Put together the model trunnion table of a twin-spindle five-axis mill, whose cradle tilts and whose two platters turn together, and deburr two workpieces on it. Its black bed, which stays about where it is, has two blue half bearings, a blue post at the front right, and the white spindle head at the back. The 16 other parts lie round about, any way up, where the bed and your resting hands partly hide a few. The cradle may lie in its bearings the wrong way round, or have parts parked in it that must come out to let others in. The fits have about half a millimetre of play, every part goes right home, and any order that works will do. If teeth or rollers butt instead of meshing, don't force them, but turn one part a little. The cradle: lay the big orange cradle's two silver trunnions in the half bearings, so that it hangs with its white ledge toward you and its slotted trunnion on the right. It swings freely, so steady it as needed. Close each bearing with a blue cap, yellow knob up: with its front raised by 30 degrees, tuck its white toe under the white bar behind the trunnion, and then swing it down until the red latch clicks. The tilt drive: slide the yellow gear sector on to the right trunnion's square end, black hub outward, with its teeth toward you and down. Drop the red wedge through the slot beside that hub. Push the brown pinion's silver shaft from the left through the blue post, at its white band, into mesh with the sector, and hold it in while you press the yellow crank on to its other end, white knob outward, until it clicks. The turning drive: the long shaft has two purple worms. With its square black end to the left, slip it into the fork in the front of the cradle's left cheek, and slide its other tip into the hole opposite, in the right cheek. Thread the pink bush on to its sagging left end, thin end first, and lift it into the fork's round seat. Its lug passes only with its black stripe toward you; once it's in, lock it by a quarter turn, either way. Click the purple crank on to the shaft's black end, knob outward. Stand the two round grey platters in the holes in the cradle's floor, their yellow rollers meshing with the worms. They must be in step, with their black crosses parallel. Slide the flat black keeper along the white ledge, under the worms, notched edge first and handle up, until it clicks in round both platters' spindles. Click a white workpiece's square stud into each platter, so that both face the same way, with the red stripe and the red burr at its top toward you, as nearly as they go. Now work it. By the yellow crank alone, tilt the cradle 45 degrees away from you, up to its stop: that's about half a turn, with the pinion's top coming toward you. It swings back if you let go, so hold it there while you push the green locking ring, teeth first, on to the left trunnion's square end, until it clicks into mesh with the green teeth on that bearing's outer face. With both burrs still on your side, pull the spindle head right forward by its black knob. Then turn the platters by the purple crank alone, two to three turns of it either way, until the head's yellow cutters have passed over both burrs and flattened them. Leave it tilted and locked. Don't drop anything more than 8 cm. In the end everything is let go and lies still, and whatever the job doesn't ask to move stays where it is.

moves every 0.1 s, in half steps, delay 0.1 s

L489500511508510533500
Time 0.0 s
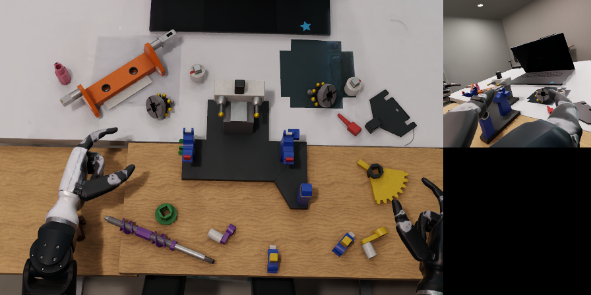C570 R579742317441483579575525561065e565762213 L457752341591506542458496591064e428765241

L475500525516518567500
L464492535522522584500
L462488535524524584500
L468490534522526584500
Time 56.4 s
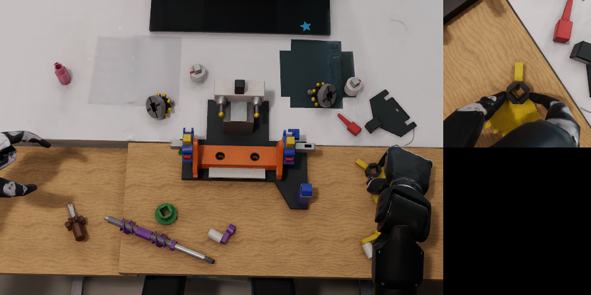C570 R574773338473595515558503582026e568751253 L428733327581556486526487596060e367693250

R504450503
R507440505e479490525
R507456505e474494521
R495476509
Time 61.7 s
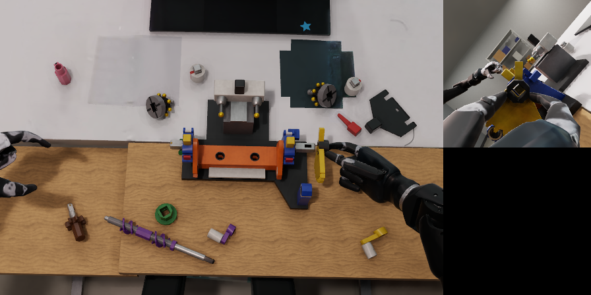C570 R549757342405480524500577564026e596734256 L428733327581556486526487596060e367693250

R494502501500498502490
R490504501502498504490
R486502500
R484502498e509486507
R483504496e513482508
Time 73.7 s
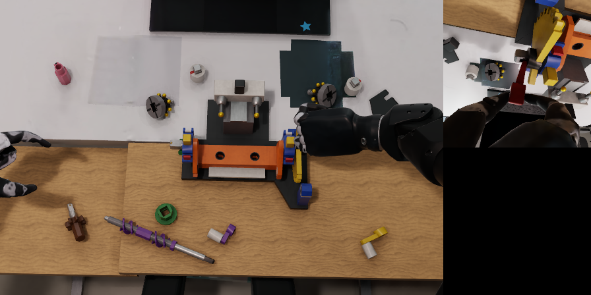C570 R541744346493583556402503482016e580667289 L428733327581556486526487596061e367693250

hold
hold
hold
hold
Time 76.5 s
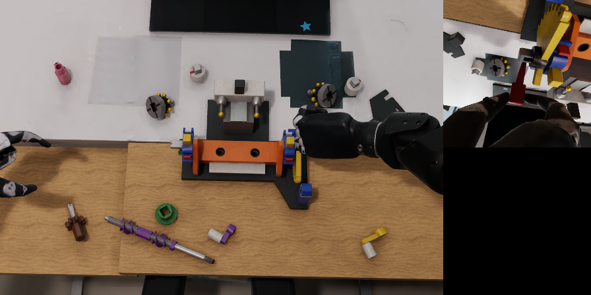C570 R542744346496580560402507484016e584667287 L428733327581556486526487596061e367693250

R502496500501500508490
R502494504505502505490e515510494
R503496508
R503496512
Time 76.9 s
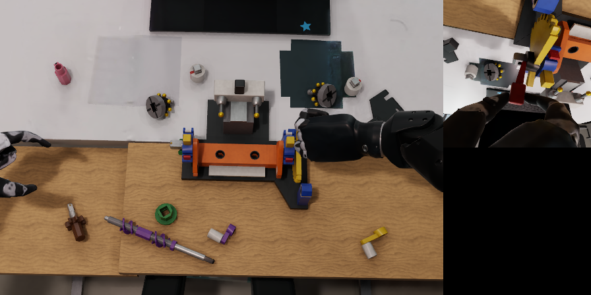C570 R541744344491581557402503481016e585668287 L428733327581556486526487596061e367693250

R501496512
R501494512
R501494512
R501496510
R501496508
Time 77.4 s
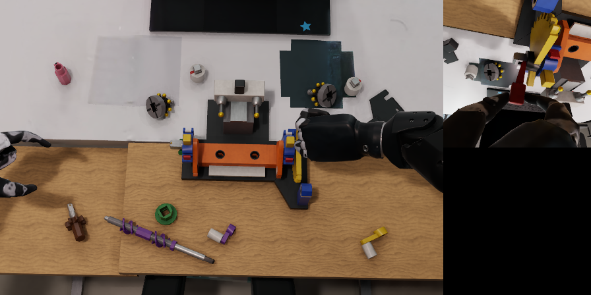C570 R541744344491581558402502482016e586669287 L428733327581556486526487596061e367693250

R500498504
hold
hold
hold
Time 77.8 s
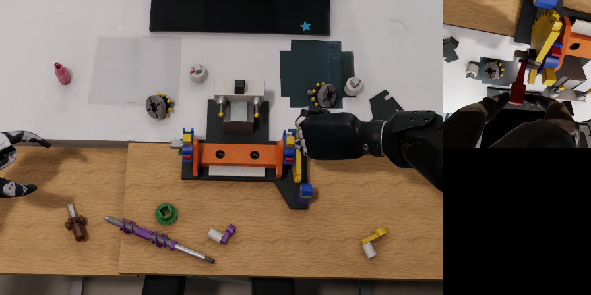C570 R541743345491581558402502482016e586669287 L428733327581556486526487596061e367693250

hold
R502502502498502500490
R502504502
R502508500500502500490
R502512496502502500490
R502510496
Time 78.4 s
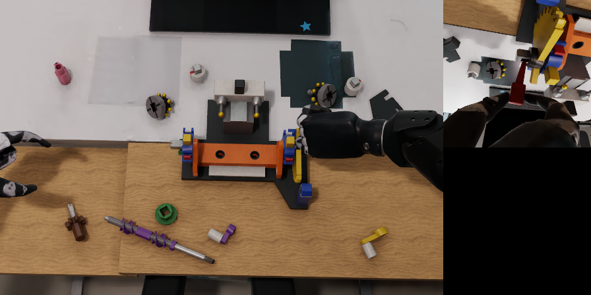C570 R542744346492580559401502484016e586669287 L428733327581556486526487596061e367693250

R501508494
R501506494
R501506494
R501506494
R501506494
R501506494
R502504496
R502504496
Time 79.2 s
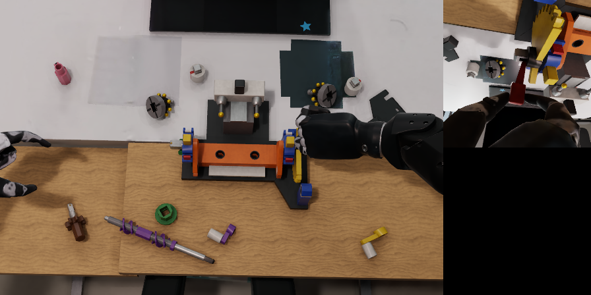C570 R541744346492579560401502484016e587670287 L428733327581556486526487596061e367693250

R502504496
R502504498
R502504498
R502504498
R502504498
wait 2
R500498498502500496490
R500496498505502493490
R499496494507502491490
R501498492509502493490
R499500492507504493490
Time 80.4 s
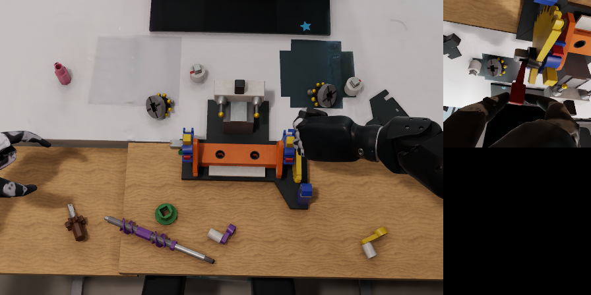C570 R541744345496577563401506486016e587668286 L428733327581556486526487596061e367693250

R499502492505504493490
R500502496
R502502496
R504502498
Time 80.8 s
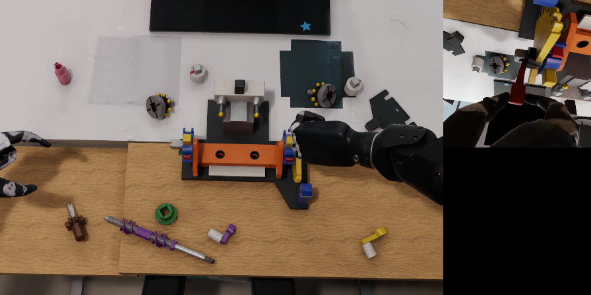C570 R541744345499575566401509488016e587667286 L428733327581556486526487596061e367693250

R504502498
R502502498
hold
R504502498
R504500498
R502494500
R500490500
R502488500
R500486502
R500488502
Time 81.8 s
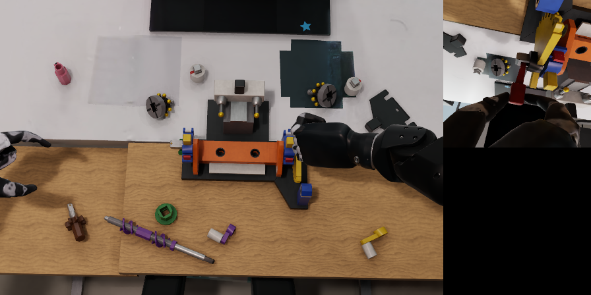C570 R541744344500576565401511488016e587666286 L428733327581556486526487596061e367693250

R500492500
R500496502
R498498502
R498502502
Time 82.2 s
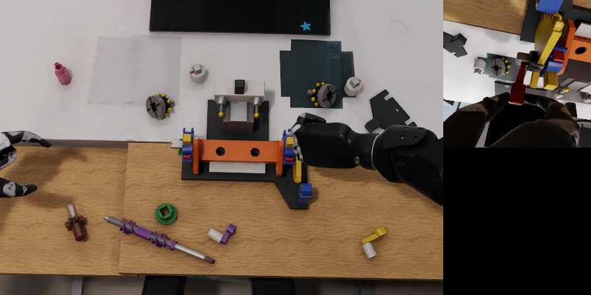C570 R541744344500576565401511488016e587666285 L428733327581556486526487596061e367693250

R496504502
R498504502
Re506506497
hold
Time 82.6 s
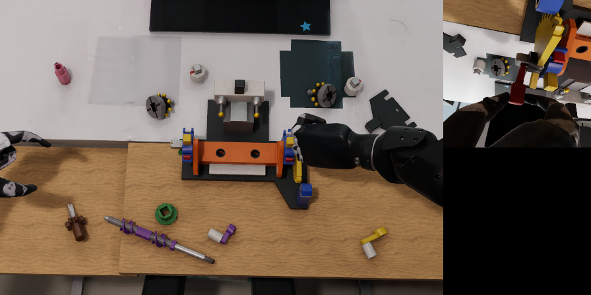C570 R541745344500575566401510488016e587667286 L428733327581556486526487596061e367693250

hold
R498496500
R498496500
R498496502
R498496502
R496496500505500495490
R496498498515500492490
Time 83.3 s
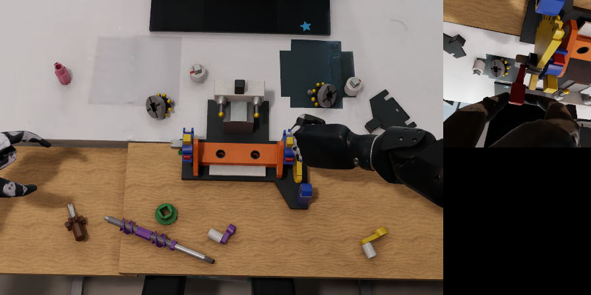C570 R541745344500575566401511488016e588668285 L428733327581556486526487596061e367693250

R494502497515498492490
R496504497511498495490
R496506498510498497490
R498508498508500497490
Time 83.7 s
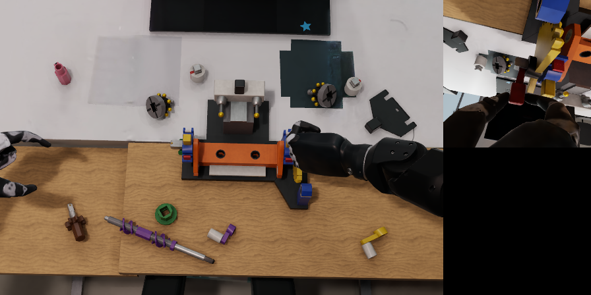C570 R541746343504570572402517488016e588668285 L428733327581556486526487596061e367693250

R498512498
R500514500504500498490e510520499
R500516500e510522499
R500518498
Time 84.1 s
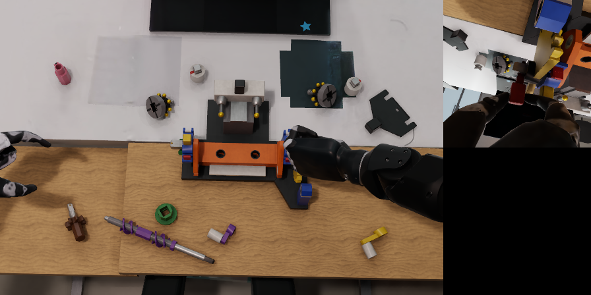C570 R540749343505567574403520489016e588669286 L428733327581556486526487596061e367693250

R502512498500500498490
R502508498
R502506500
R504506500
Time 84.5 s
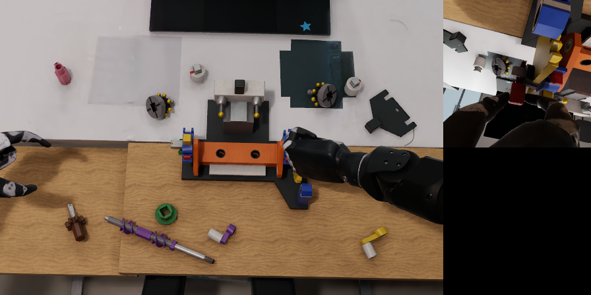C570 R540750343505567574403519489016e589671285 L428733327581556486526487596061e367693250

R504504500
R504504500
R504504500
R502504500
R502504500
R502502500
R502500500
R502500500500500500519
R502500500500500500519
R502500500500500500512
R493490507
R493488507
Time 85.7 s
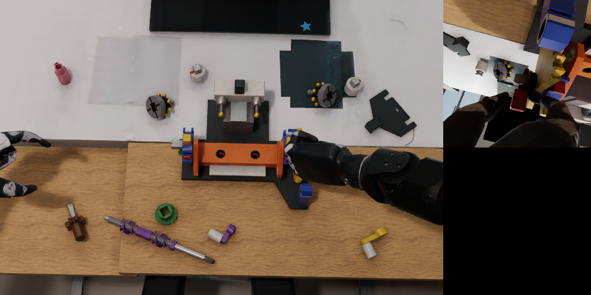C570 R541751342506568573403521489024e589671285 L428733327581556486526487596061e367694250

R493490507
R495492507
R497476490 L506532479525504523496
R499462474504500502500 L511564460548508549500
R517464458504498503500 L521582439553512556493
R536474451505494505500 L519588437553510556494e496536466
R569502437501490508500e585514439 L520588435553510556492e500554468
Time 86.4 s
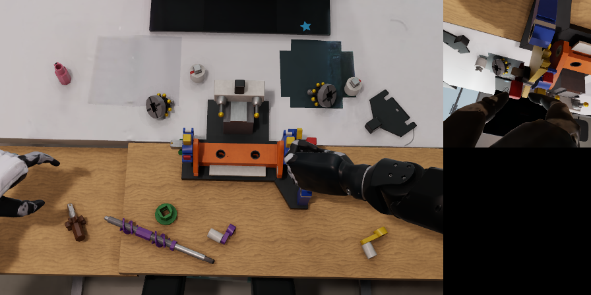C570 R541747335503567574403519486025e593668282 L430744321556582507540465585057e366696246

R588522425499488510500e598534424 L524592435553510554495
R601538417494490513500 L526592432551510552492
R602544413494488513500 L526594434551508552494
R601542415495488511500 L525590441548508549493
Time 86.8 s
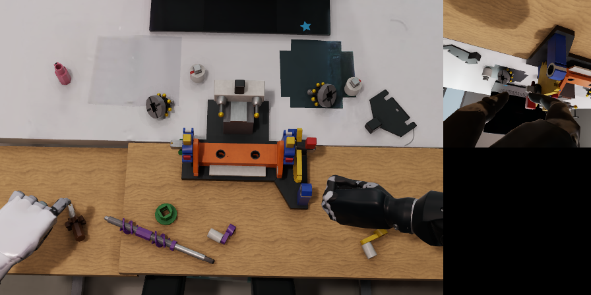C570 R554750321488566574404512474025e608672270 L432759312519588544564455562046e368709240

R603544415495488509500e570550411 L523594443542506545500
R601544415493488509500e564556410 L505582473521498526500
R605544415493490511500 L498566500503494506500
R572534443495496507500 L498528514e520534481
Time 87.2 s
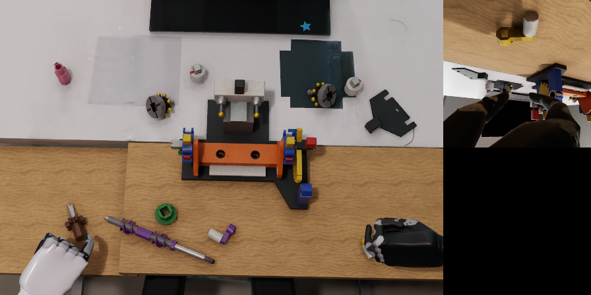C570 R571756305473566570408504461025e619679256 L437775303501577563577459549039e374729230

R535522474 L501506510e512520484
R503504496
hold
hold
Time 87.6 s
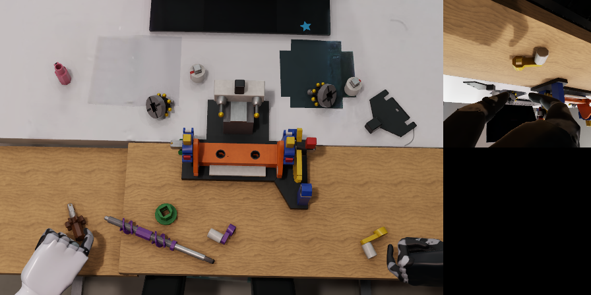C570 R578760300472567569408503461025e622682251 L436776306500576565577459548039e376732228

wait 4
L501506506
L501514512
L500514516
L502510518e520528483
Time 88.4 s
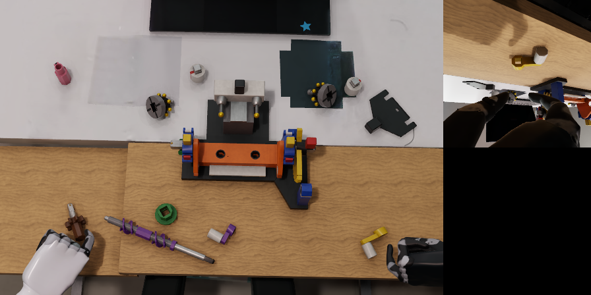C570 R578760300472567569408503460025e622682251 L436778306500577564577460549039e377733228

L504506514e521530475
L501502510
L498502504500498500464
L500500502500500500464
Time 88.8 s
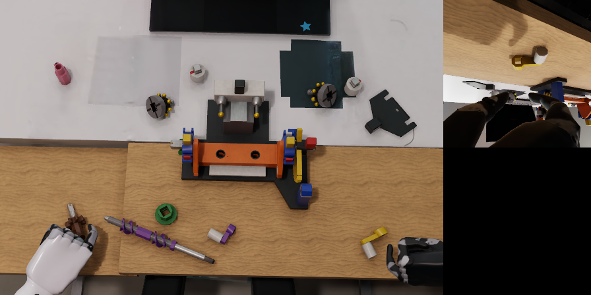C570 R578760300472567569408502460025e622682251 L437779309501576565577459548028e380737226

L498500502500500500489e505506493
L498500502500500500488e503506494
L498500500500500500488
L498484500
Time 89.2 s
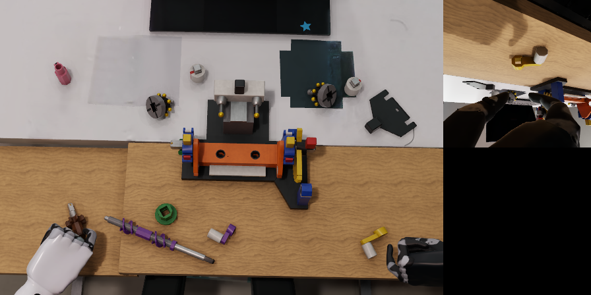C570 R578760300472567569408502460025e622682251 L438779309501576565578459547017e380738225

L494466503502498502490
L496450502e494492485
L497442504e494492481
L498462502
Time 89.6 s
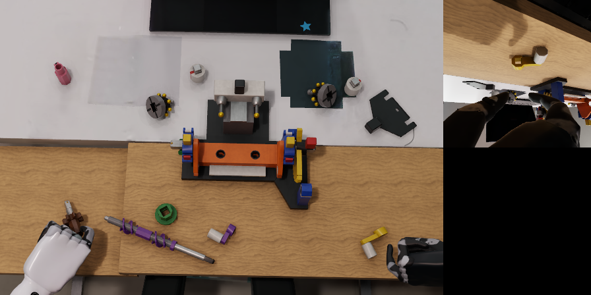C570 R578760300472567569408502460025e622682251 L437774309500576565578459548017e379737224

L500484500
hold
hold
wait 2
L537480508516526518490
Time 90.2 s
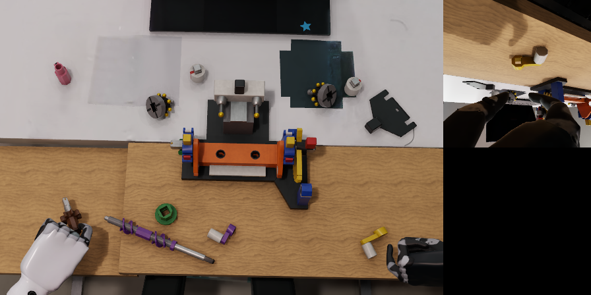C570 R578760300472567569408502460025e622682251 L437770309500576565577459548017e379736224

L577462517533552536490
L596452527542564543490
L599450532543566543490
L599460534543566543490
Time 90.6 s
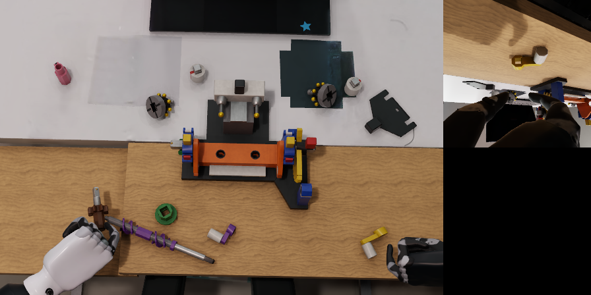C570 R578760300472567569408502460025e622682251 L451766310507562578596475511017e379734234

L597468537545564543490
L599478536545564543490
L605482536543566543490
L607484533541566541490
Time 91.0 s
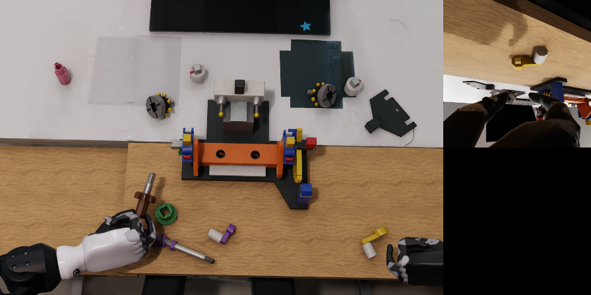C570 R578760300472567569408502460025e622682251 L469763314528544585593510464017e383731254

L609480535543566541490
L609480535543566543490e580434645
L611480533543568543490e594418646
L609478533545570543490
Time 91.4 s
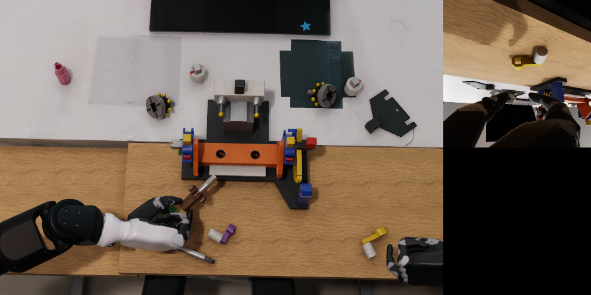C570 R578760300472567569408502460025e622682251 L487765318554535577560549436017e396724278

L611476535545568543490
L613478531543566541490e643402603
L612480527541564541490e656396588
L589482519530542529490
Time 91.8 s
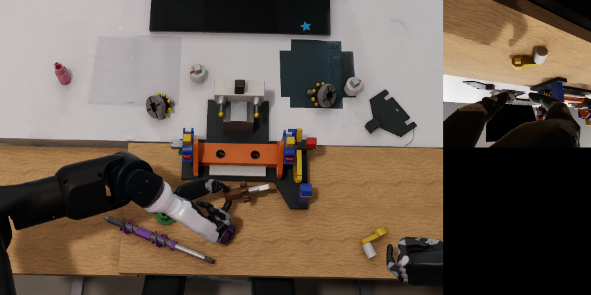C570 R578760300472567569408502460025e622682251 L506764323574535557511577438017e418710299

L570480512516520512490
L536488502504508503490e544470513
L512500501e519478508
L502498504
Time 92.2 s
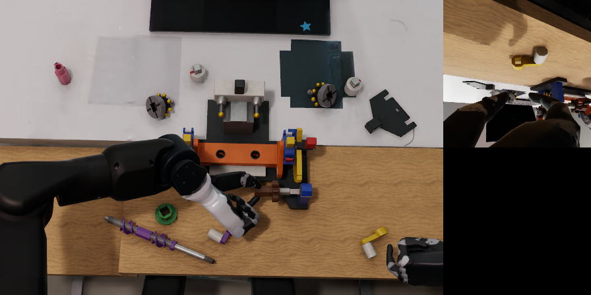C570 R578760300472567569408502460025e622682251 L516763325579538549495583445017e434702305

L502496502
L504494500
L504494500
L502496502
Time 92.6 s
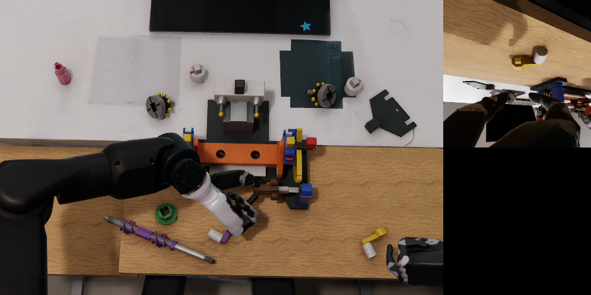C570 R578760300472567569408502460025e622682251 L516762325578538550494583445017e434700305

hold
hold
hold
L504500500496502500490
L504500500492502501490
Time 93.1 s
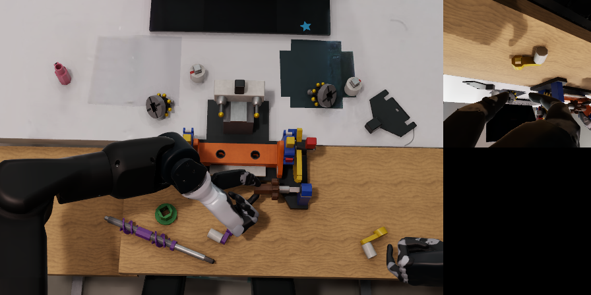C570 R578760300472567569408502460025e622682251 L516762325579537549495583445017e434700305

L504500500494500501490
L504500500e517470506
L508502499e523464507
L508500503
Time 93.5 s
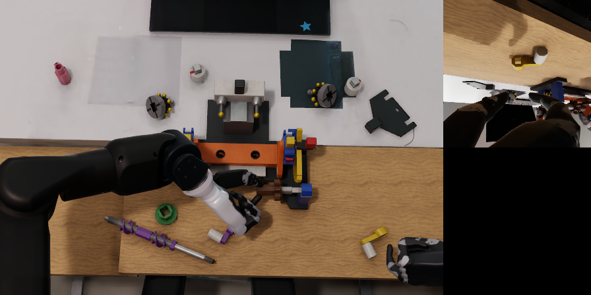C570 R578760300472567569408502460025e622682251 L517762325579539548496581441017e436698306

L506500503
hold
hold
hold
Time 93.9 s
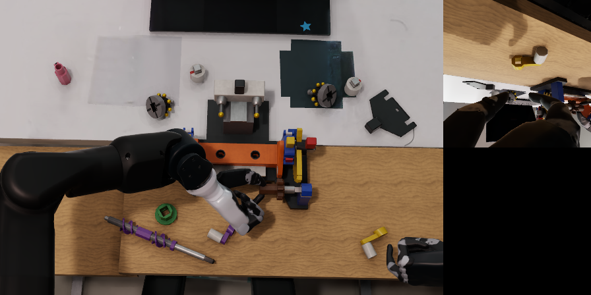C570 R578760300472567569408502460025e622682251 L519762325579539548495582442017e439696306

hold
L506500499
L514500496
L518500498498502498490
L520498498e525482503
L516500498e527478503
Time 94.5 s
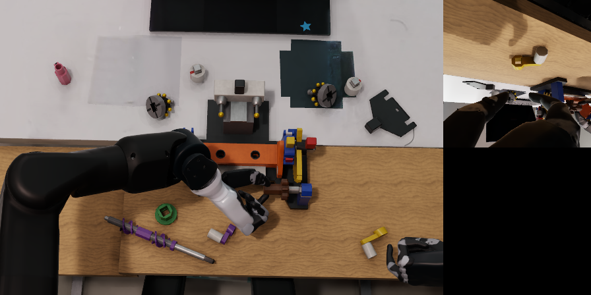C570 R578760300472567569408502460025e622682251 L521762325579539547495581442017e441696307

L514498500
L516498500
L516500498
L514500498
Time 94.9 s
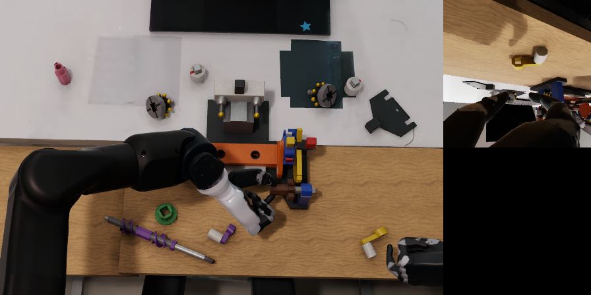C570 R578760300472567569408502460025e622682251 L524762325579539547495581442017e445693307

L512500497e516488500
L506500497e512488501
hold
hold
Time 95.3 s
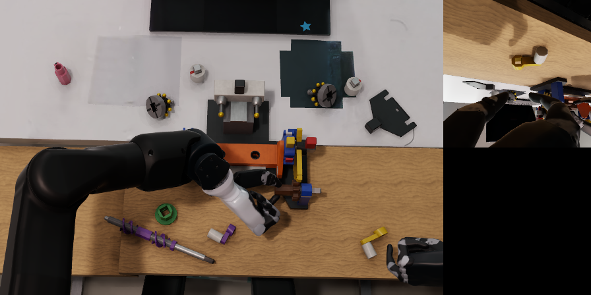C570 R578760300472567569408502460025e622682251 L525762325579539547495581442017e447692307

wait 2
L508496497
L514496496
L516496496500502498490
L510498497
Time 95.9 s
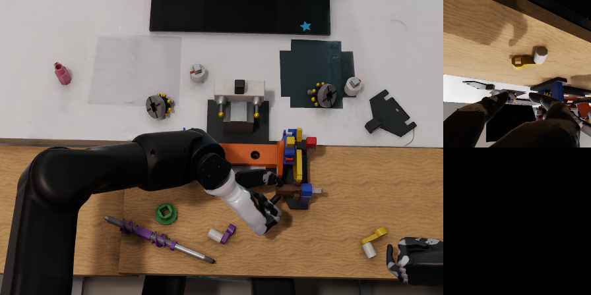C570 R578760300472567569408502460025e622682251 L526762325579539547494581442017e448692307

L507498495
L507498495
L507498495
L507498495
L507498495
L507498495
L507498495
R489516511500500500536 L508498497
R480530521500500500536 L508498497
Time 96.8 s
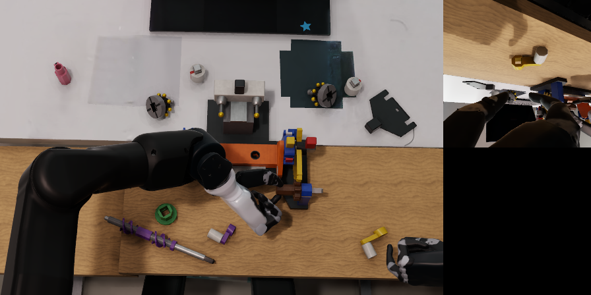C570 R578760300472567569408502460033e621683252 L526762325579539547494581442017e448692307

R473534523500500500520 L507498495
R474530519500500500506e495544505 L507498495
R480524515e499544494 L507498495
R491520507 L508498497
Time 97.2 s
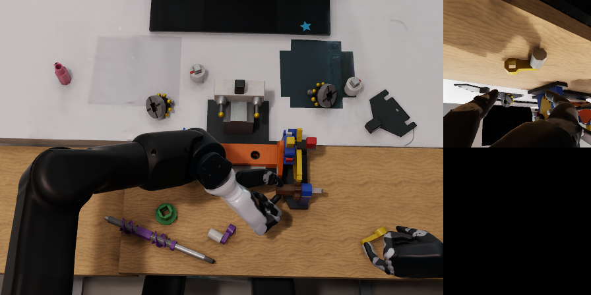C570 R573764305471566569409503460058e620688255 L526762325579539547494581442017e448692307

R498522498 L506498497
R500522498 L505498495
R496520500e501530490 L505498495
R496520500e501534488 L506498497
